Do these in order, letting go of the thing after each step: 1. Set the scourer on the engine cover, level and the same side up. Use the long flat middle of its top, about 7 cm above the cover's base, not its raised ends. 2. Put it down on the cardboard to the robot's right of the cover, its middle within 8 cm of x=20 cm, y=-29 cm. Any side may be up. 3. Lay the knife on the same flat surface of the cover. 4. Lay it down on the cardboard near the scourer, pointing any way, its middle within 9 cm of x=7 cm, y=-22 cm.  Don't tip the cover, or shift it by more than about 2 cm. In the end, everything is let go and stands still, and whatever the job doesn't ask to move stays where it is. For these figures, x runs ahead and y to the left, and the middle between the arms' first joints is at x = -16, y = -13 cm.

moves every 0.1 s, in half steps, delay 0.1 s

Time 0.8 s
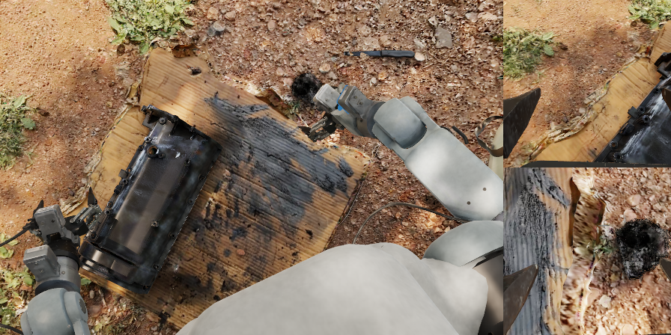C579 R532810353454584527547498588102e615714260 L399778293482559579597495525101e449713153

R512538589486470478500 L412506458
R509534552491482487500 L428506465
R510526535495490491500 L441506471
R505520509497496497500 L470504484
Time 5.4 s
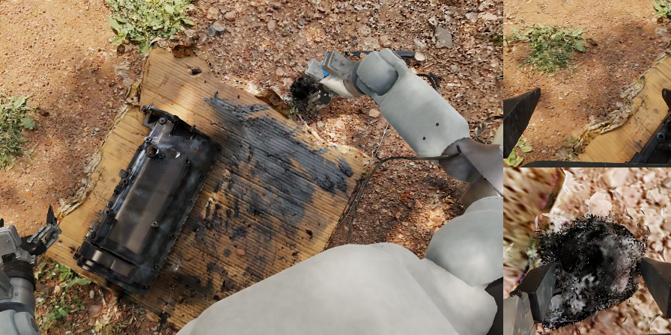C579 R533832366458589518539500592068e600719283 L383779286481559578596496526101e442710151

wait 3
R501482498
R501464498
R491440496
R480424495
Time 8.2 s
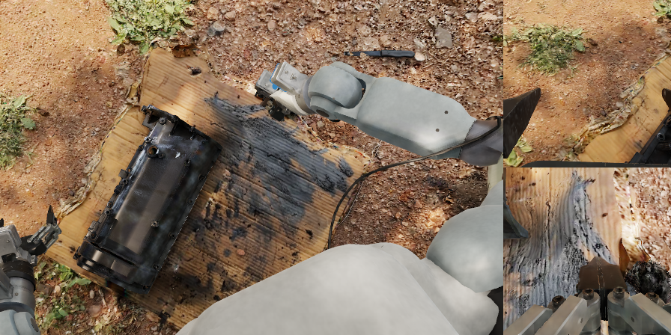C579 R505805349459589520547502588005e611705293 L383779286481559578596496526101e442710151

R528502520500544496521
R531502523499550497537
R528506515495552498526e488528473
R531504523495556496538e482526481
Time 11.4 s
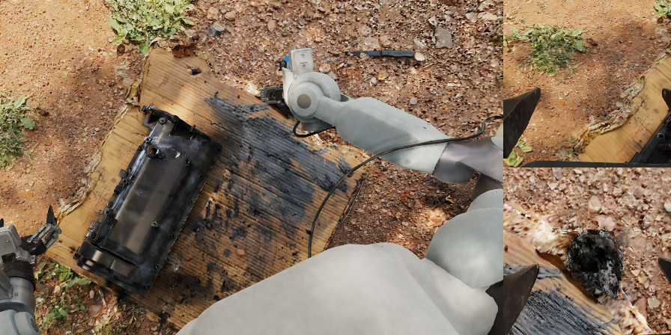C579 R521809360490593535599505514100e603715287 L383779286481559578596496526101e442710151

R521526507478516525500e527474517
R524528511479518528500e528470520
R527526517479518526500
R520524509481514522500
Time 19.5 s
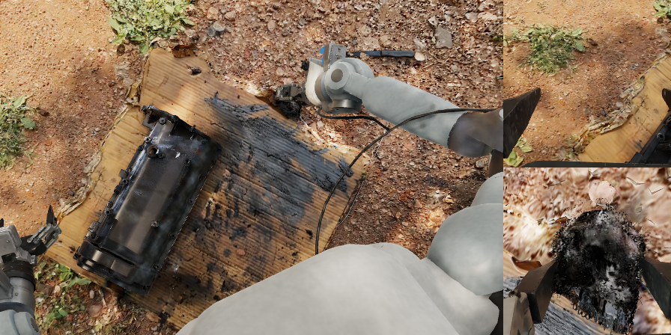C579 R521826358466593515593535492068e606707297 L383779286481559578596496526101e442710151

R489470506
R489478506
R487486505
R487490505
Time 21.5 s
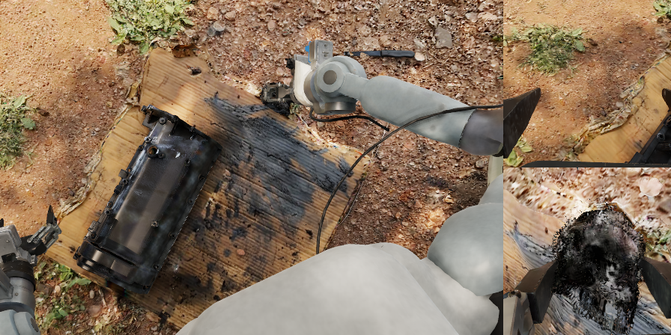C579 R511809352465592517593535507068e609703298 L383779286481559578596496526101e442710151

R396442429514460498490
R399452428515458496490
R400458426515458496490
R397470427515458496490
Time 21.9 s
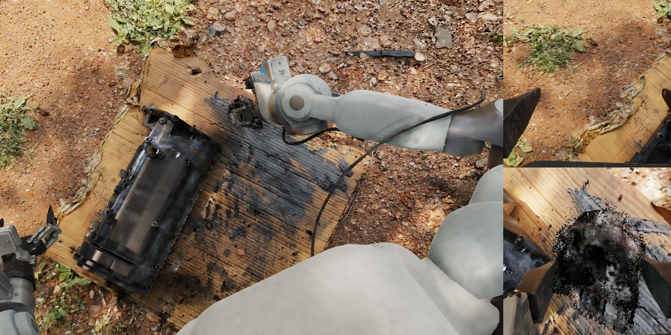C579 R492799339463592517589529536068e603705301 L383779286481559578596496526101e442710151

R397480427515458496490e431510535
R396492424516458494490e421508539
R399498428519456493490
R401508424516456494490
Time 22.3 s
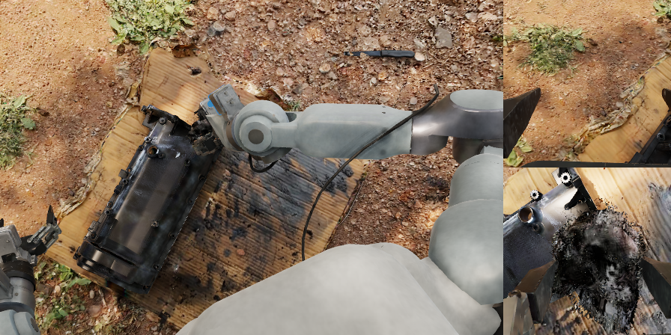C579 R470795325461591516574520564068e589708307 L383779286481559578596496526101e442710151

R405514428516458494490
R407520434517460492490e393494532
R407524434517460492490e384484533
R422534449516464494490
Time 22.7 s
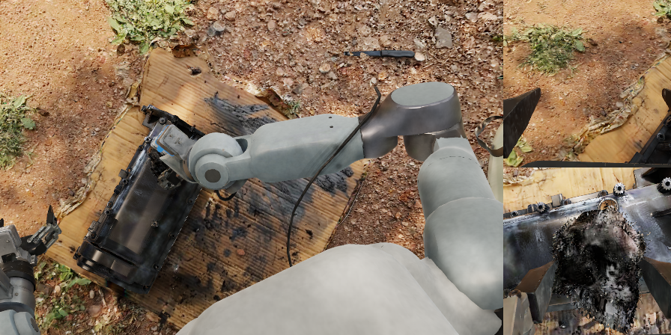C579 R450797310460590515552510585068e569710311 L383779286481559578596496526101e442710151

R438546457512470492490
R465556475508482493490e429486507
R477554487506490496490e443482509
R498546508506496496490
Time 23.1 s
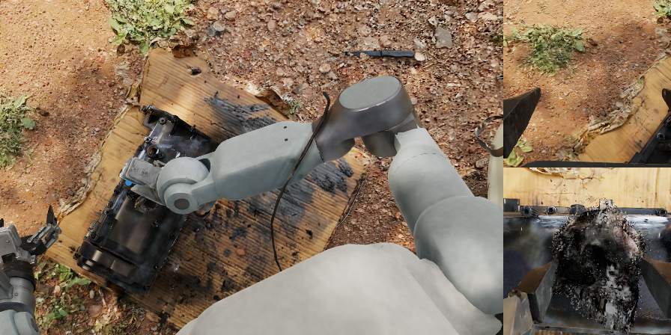C579 R437805300459590513536503593068e552708313 L383779286481559578596496526101e442710151

R504536506
R504520506
R504510500e493492506
R505506498e494490508
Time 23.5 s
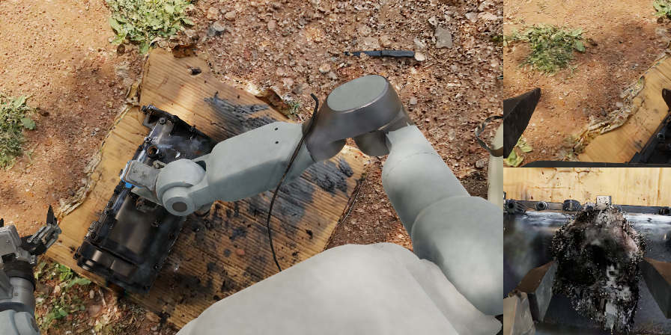C579 R437810301460591514535501594068e548707313 L383779286481559578596496526101e442710151

hold
hold
hold
hold
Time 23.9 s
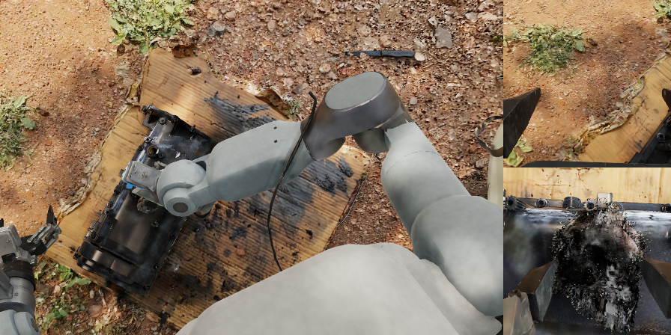C579 R437810301460591514535501594068e548706314 L383779286481559578596496526101e442710151

R502506501
R502512501
R502514501
R503514497e488490508
R503514497e487488509
R500500500500500500490
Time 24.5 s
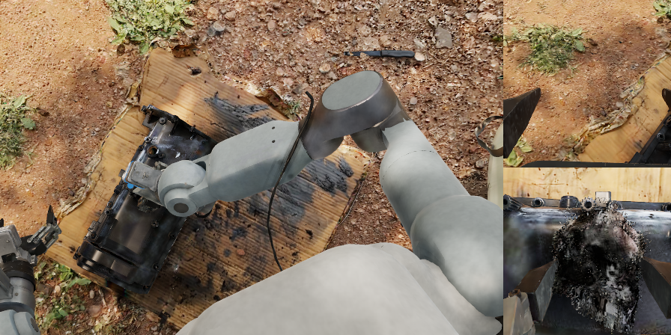C579 R437812302460590515536500593068e547705314 L383779286481559578596496526101e442710151

R500500500
hold
hold
R500502500500500500534
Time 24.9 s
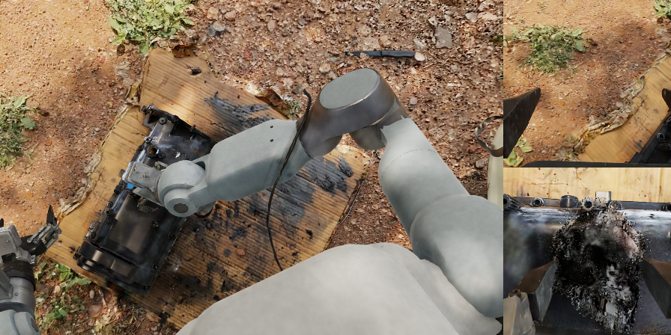C579 R437812302460590515536500593068e546704315 L383779286481559578596496526101e442710151

R500502500500500500534
R502502501500500500526
R503502499500500500509
hold
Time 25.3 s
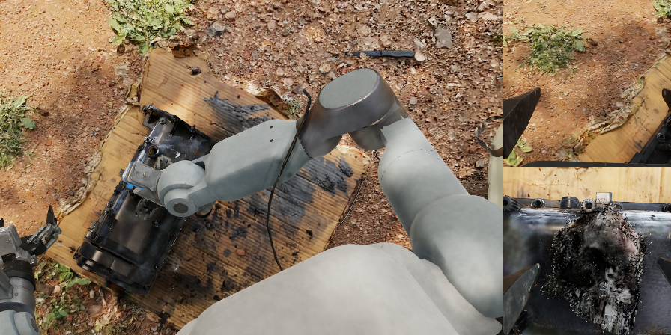C579 R437812302460590515536501593100e546704315 L383779286481559578596496526101e442710151

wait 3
R503482499
R503462499
R496436500
R492422503
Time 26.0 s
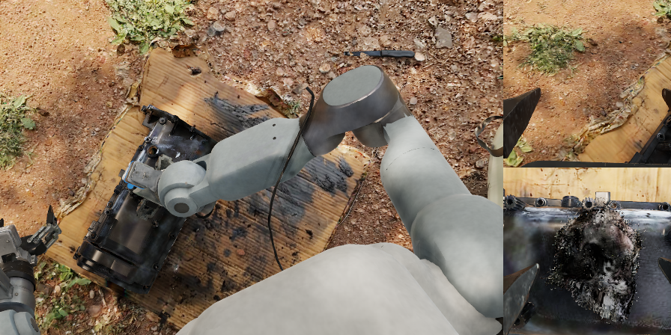C579 R438808301461591515536500593100e547703316 L383779286481559578596496526101e442710151

R493446501e499472522
R494476499e493480515
hold
hold
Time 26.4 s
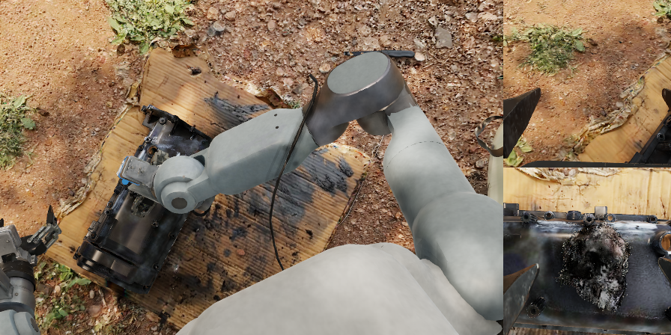C579 R437800302460590515536501593100e548699320 L383779286481559578596496526101e442710151

hold
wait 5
R499506502
R497512501
R498518504
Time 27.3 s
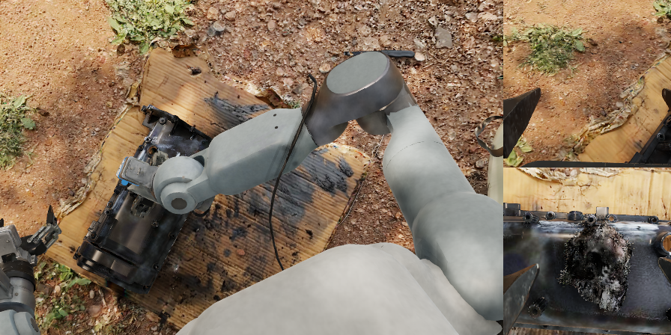C579 R437800302460590515536501593100e547699320 L383779286481559578596496526101e442710151

R501520503501502498500e484494501
R502522501e481492502
R500516504501502498500
R501518507
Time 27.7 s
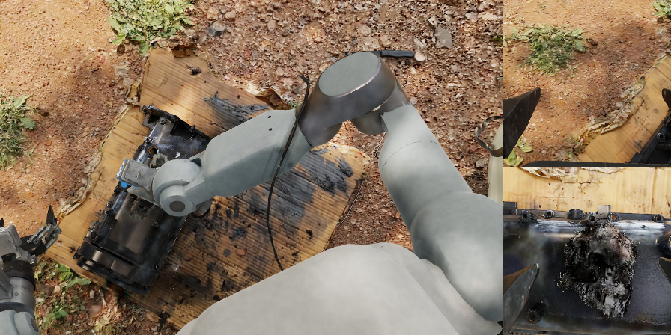C579 R436803301460590515536500593100e545698319 L383779286481559578596496526101e442710151

R500518504501504498500
R502516501
R503516499
R502518501
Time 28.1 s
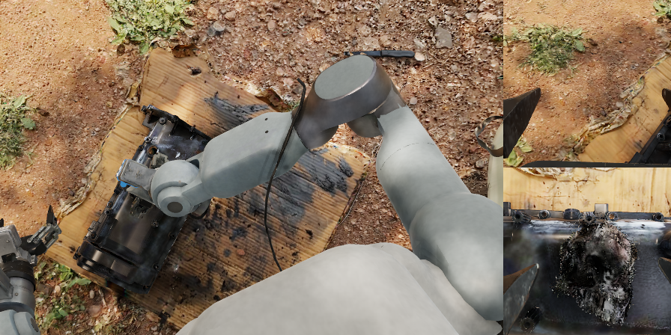C579 R436805302461591516538500593100e543699319 L383779286481559578596496526101e442710151

R503520499
R503520499
R504520500
R504520500
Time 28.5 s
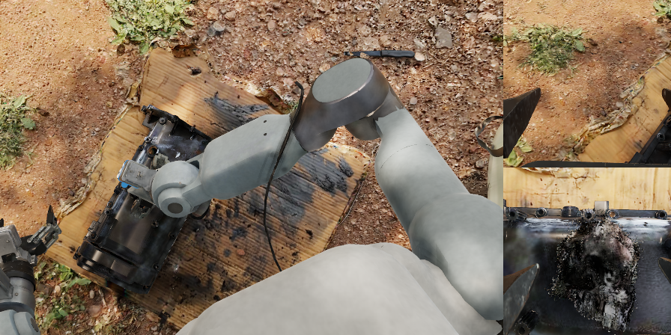C579 R436808302461591516538500593100e543700318 L383779286481559578596496526101e442710151

R503520499
R502514501
R502514501
R502518501
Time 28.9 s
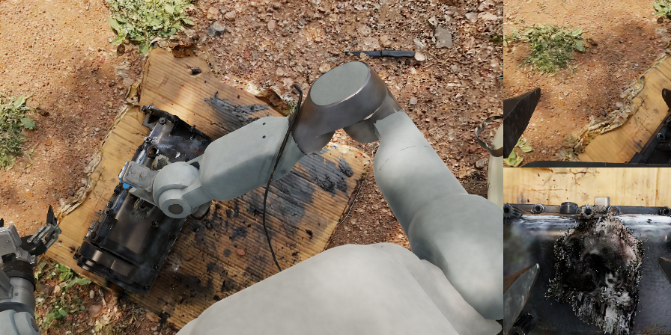C579 R436811302461591516538500593100e542701317 L383779286481559578596496526101e442710151

R505516498
R504510500500500500492
R503506499500500500492
R504506500500500500484
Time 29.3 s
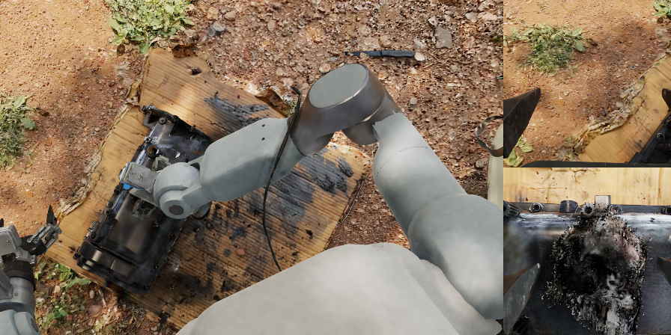C579 R436812302461591516538500593097e542702316 L383779286481559578596496526101e442710151

R504506500500500500484
R504504500498500499484
R506504501498502499484
R505504502500502500484
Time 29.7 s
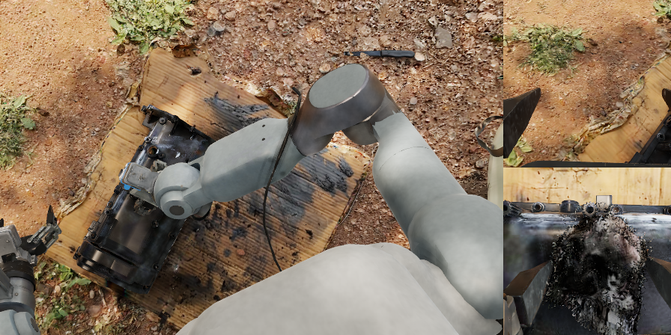C579 R436812302460590516538500593077e542702316 L383779286481559578596496526101e442710151

R503504503500500500484
R504504502501500498484
R504504502501500498484
R505504504500500500484
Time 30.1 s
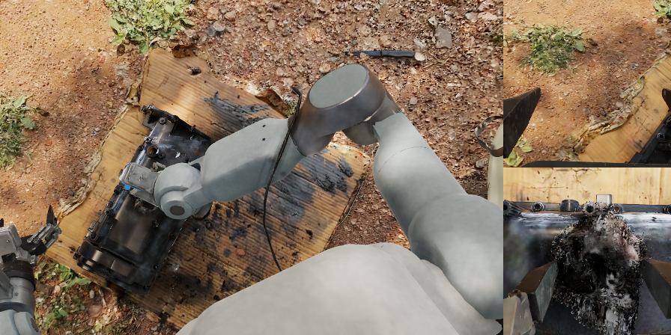C579 R436812302461590516538500593068e542702316 L383779286481559578596496526101e442710151

R505504504498500499492
R505504502498502499492
R505504502501502498492
R505504504
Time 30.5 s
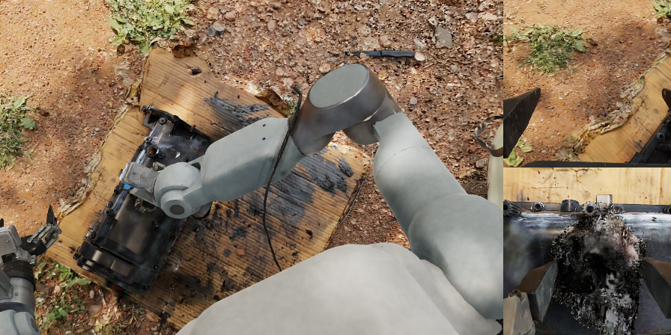C579 R436812302460590516538500593068e542702316 L383779286481559578596496526101e442710151

R504506502
R504506502
R504504502
R504504502
R504504502
R504504502
R504504502
R504504502
R504504502
R504504502
R504504502
R504484502
R505464502
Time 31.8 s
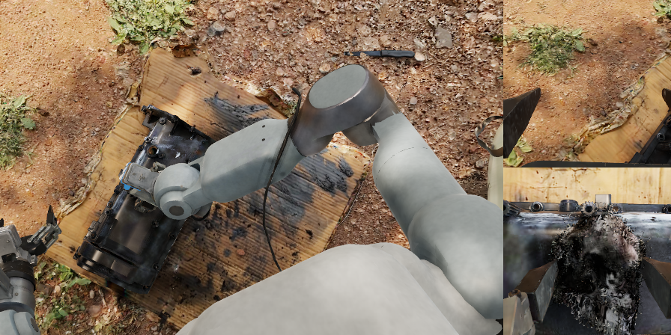C579 R436812302461591517538499592068e543701317 L383779286481559578596496526101e442710151

R518444508
R524432511503496503490
R554440520505494502490
R577448524505494502490
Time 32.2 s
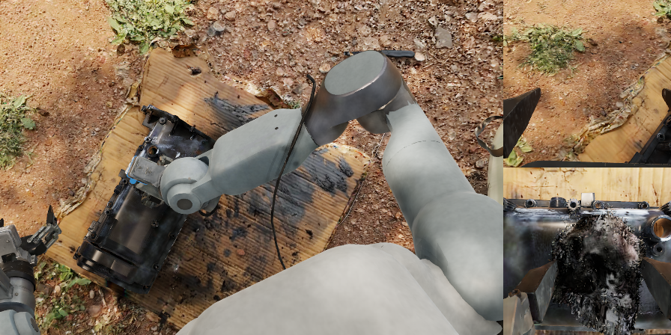C579 R443804305462591518538498593068e549698321 L383779286481559578596496526101e442710151

R602464531508494502490
R609470532508494502490
R616478531508494502490
R614482534508494502490
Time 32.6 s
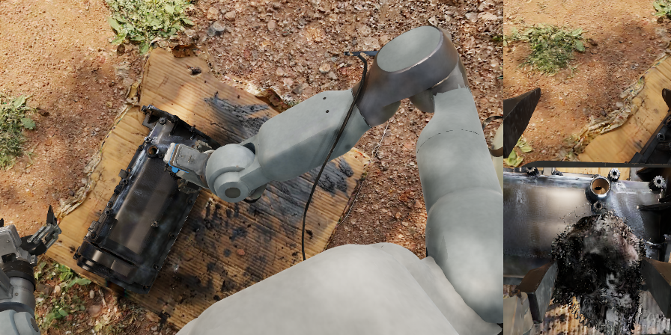C579 R467798314461589523535491593068e571689326 L383779286481559578596496526101e442710151

R612502529508494502490
R605516530508494502490
R604540528507494499490
R600556532507494499490
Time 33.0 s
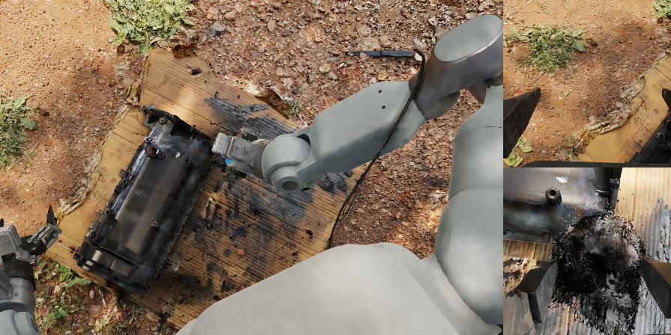C579 R487801321460588527531486594068e587683326 L383779286481559578596496526101e442710151

R596570531506496501490e554508474
R594578530507498499490e546518471
R572574520
R550564516503500499490
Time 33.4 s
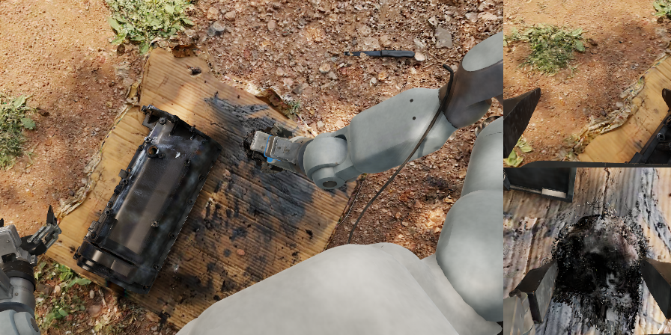C579 R505815327460586530528481594068e596684322 L383779286481559578596496526101e442710151

R524546511
R509532504
R494512499
R495502498
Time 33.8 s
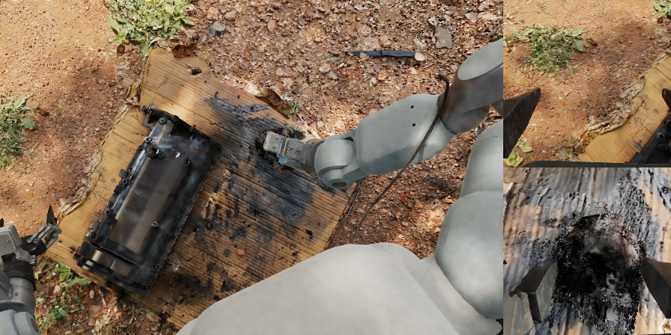C579 R511823329460586531528479594068e596687320 L383779286481559578596496526101e442710151

R493498497
R493496497
R493496497
R491496496
R491496496
R491496496
R493496497
R493496497
R493496497
R493496497
R493496497
R495498498
R496498498
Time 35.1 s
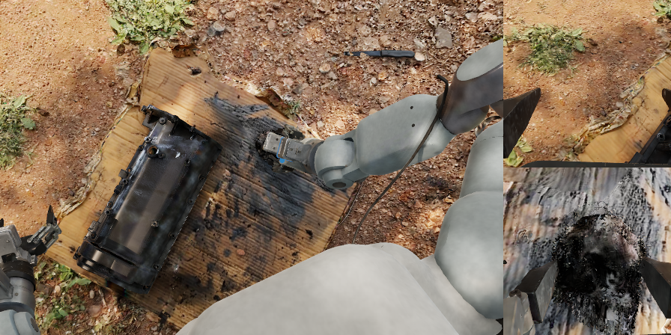C579 R510824328460586531528480594068e596687320 L383779286481559578596496526101e442710151

hold
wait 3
R496504500502498501490
R493510501
R497510501
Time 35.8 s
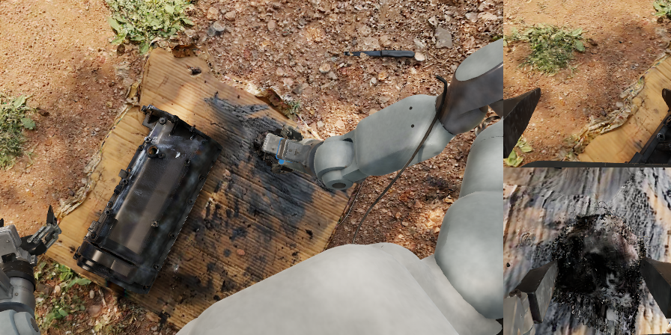C579 R509824328459586531527479594068e595688320 L383779286481559578596496526101e442710151

R504510500
R504510500
R504512500
R504512500
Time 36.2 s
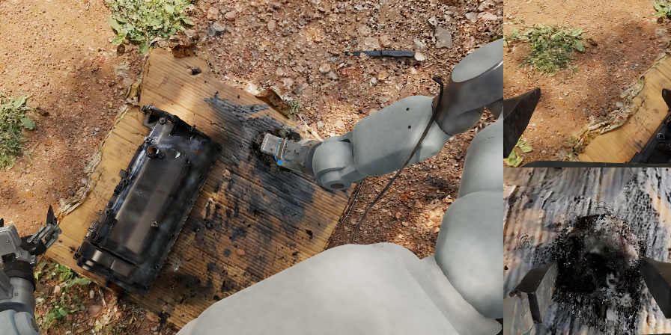C579 R509825328459586531527479594068e594688320 L383779286481559578596496526101e442710151

R500500500
R500500500
hold
hold
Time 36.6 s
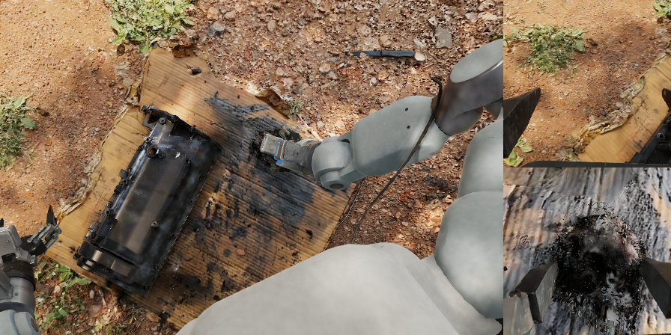C579 R509825328459586531527479594068e594689320 L383779286481559578596496526101e442710151

R500502500500500500534
R500502500500500500534
R502502501500500500527
R504502502500500500510
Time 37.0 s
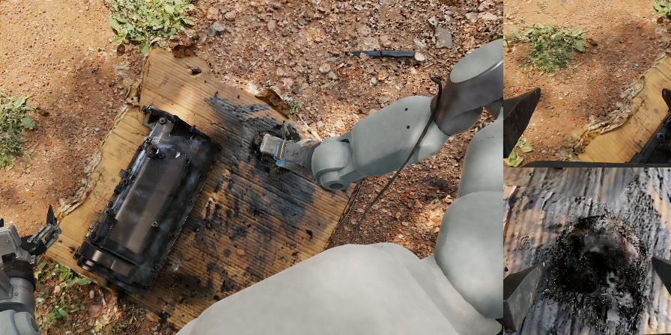C579 R508825328459586531527479594095e594689320 L383779286481559578596496526101e442710151

hold
R504502502
R504502502
R504502502
R504502502
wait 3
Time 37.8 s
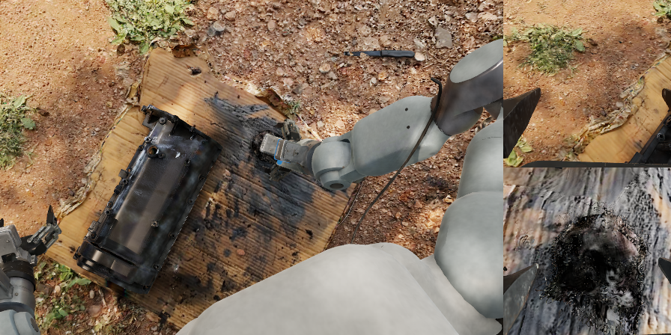C579 R509825328459586531527479594100e594688320 L383779286481559578596496526101e442710151

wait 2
R500482500
R500462500
R505442509
R509436513
R535444529500498496500
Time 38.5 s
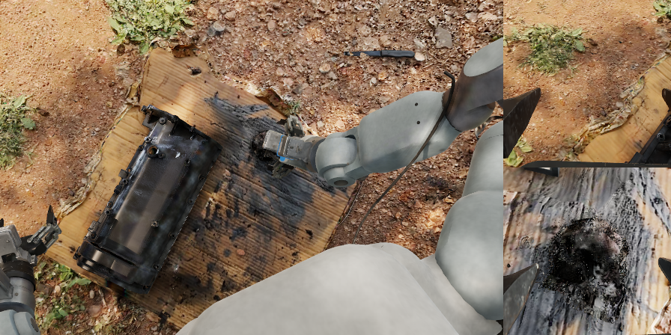C579 R510818330459586531528479594100e599684321 L383779286481559578596496526101e442710151

R551454538499496493500
R575470563498494490500e554450487
R588484573499494488500e552456482
R598492589501498487486
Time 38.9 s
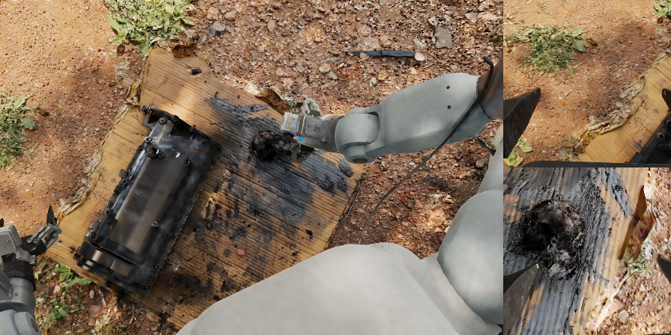C579 R525811340464589527522479595100e608673320 L383779286481559578596496526101e442710151

R594496587501496489486
R599502587500496487476
R605506588500496487484
R602506590501496487477e518490489
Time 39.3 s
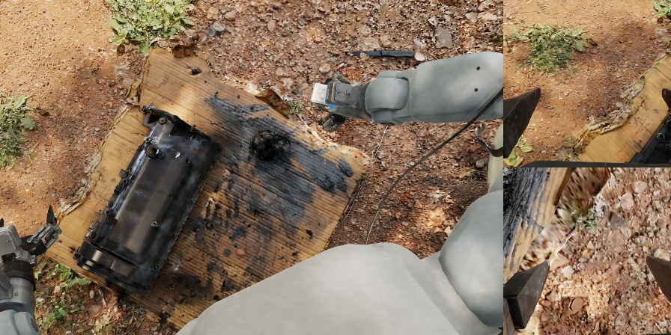C579 R541811353469592525517479596081e614667318 L383779286481559578596496526101e442710151

R604510589501496487484e513500491
R602516586500496487478
R602520586500496487485
R601522588501496487483
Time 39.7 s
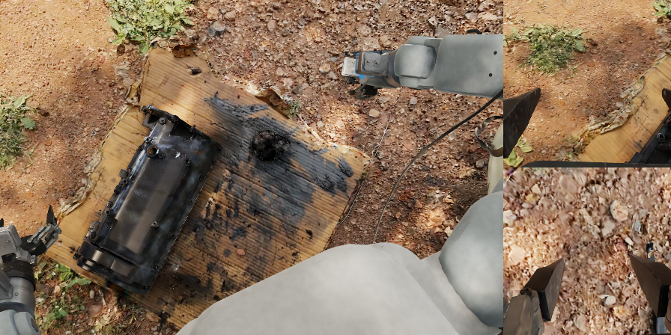C579 R561814369476594523511479597056e615666317 L383779286481559578596496526101e442710151

R603524589501496487489
R600530579500496487493
R596532574500496487500e466550507
R576532559501498489500e468552503
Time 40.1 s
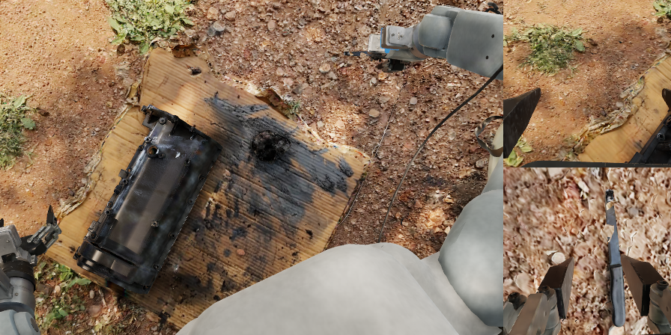C579 R582820386483596521504480598042e608672320 L383779286481559578596496526101e442710151

R557530548502502492500
R530526527
R512520517
R506510507
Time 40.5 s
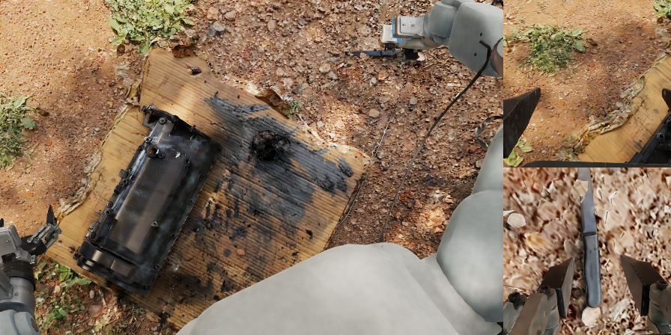C579 R589824391486597521504479598042e603679320 L383779286481559578596496526101e442710151

R498504504
R496500500
R494502499
R494502499
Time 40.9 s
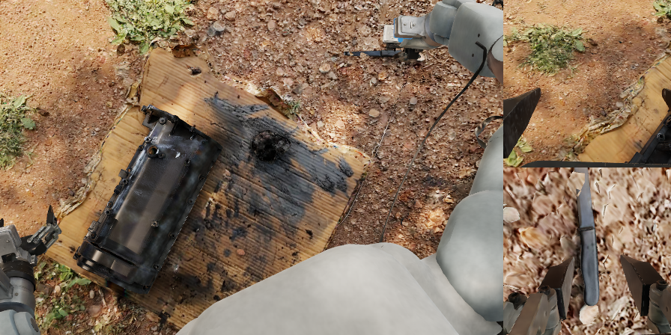C579 R590825392487597521504479598042e602681320 L383779286481559578596496526101e442710151

R496500500
R493500501
R493500501
R493500501
R493500501
R493500501
R496500500
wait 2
R498506499498500499492
R501510498496500498492
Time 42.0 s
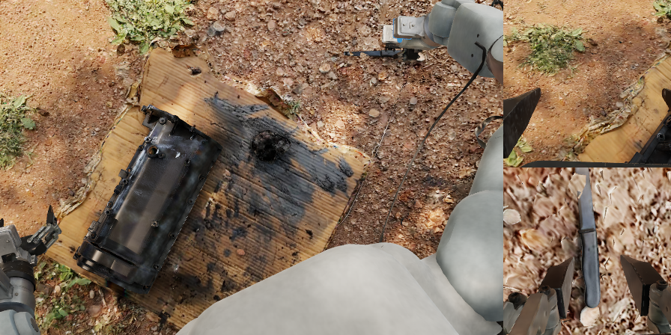C579 R590826392487597521504479598041e602681320 L383779286481559578596496526101e442710151

R503514497497500497494
R507514499
R505516498
R503514497
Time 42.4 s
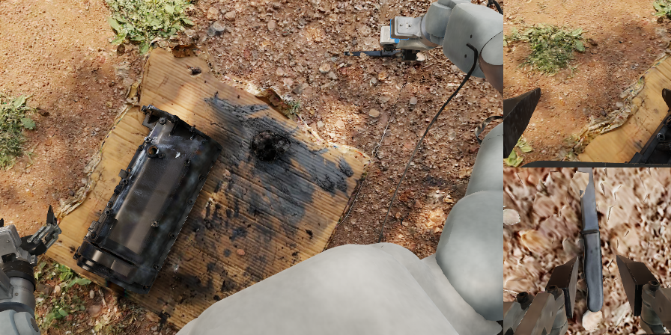C579 R589828392488597520504481598035e599683321 L383779286481559578596496526101e442710151

R503514499
R502514501
R503514499
R504510500
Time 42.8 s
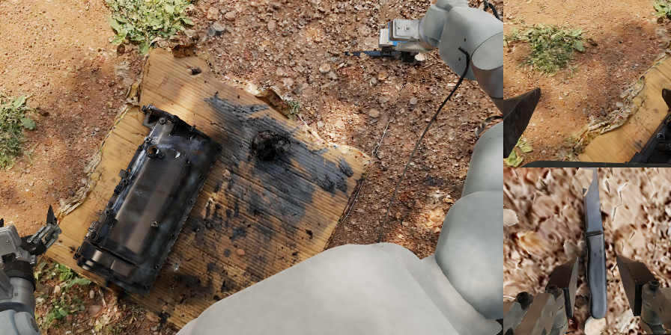C579 R589831391488597520504481598035e597686320 L383779286481559578596496526101e442710151

R504508500
R502508501
R503510499
R503510499
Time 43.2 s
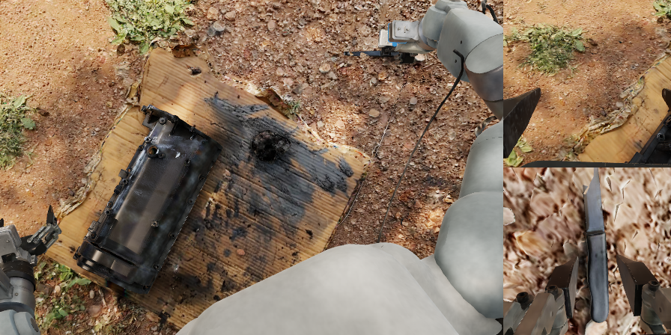C579 R590832392488597520504481598035e595689320 L383779286481559578596496526101e442710151

R503508499
R502508501
R501510498
R500500500
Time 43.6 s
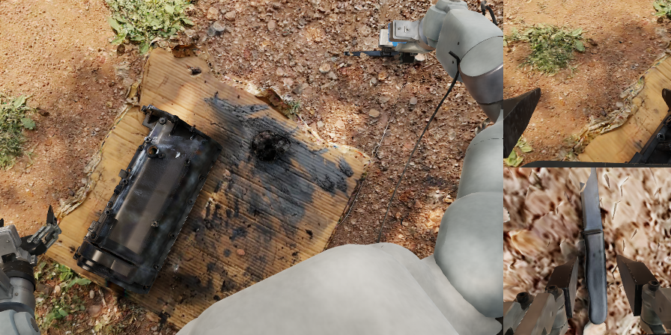C579 R590833392488597520504480598035e594690319 L383779286481559578596496526101e442710151

R500500500
hold
R504502502
R505502498
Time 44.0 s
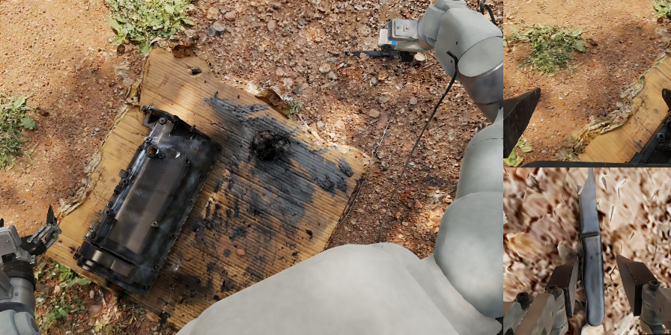C579 R590833393488597520504481598035e593690320 L383779286481559578596496526101e442710151

R501500498
R501500498500500500465
R501500498500500500465
R503500499500500500475
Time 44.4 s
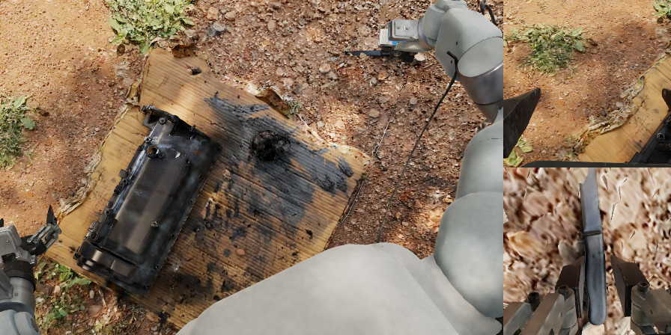C579 R590833393488597520504481598018e593691319 L383779286481559578596496526101e442710151

R503500499500500500482
R504500500500500500482
R504500500500500500482
R504500500
